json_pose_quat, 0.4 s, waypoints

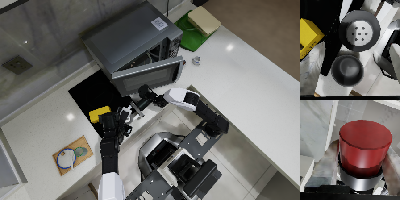R 391 37 109, 0 98 -18, -97 -4 -24, 56. L 363 71 188, 33 -43 -84, -90 -41 -14, 86. Camera 164 69 926, 26 -23 -94, -66 -75 0
{"right": {"position": [0.391, 0.037, 0.109], "rotation": [0.505, -0.605, 0.474, 0.393], "gripper": 0.056}, "left": {"position": [0.363, 0.071, 0.188], "rotation": [0.091, 0.796, -0.535, 0.268], "gripper": 0.086}}

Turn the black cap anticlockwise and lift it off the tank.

{"right": {"position": [0.391, 0.038, 0.113], "rotation": [0.510, -0.606, 0.467, 0.393], "gripper": 0.016}, "left": {"position": [0.364, 0.071, 0.188], "rotation": [0.090, 0.796, -0.535, 0.268]}}
